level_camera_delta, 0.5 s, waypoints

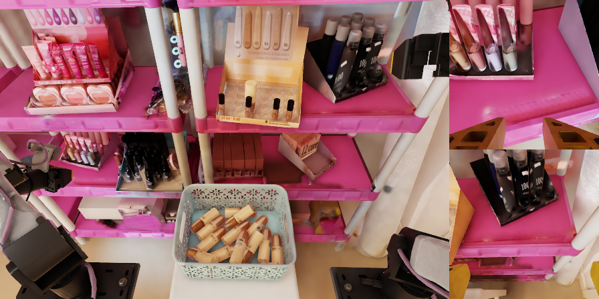R 348 240 433, 2 56 83, 100 1 -3, 94. L -521 646 549, 23 58 78, 96 -1 -28, 28. Camera 740, -2 71 70, 100 3 0

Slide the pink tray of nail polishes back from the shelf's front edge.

L535561577500498501499
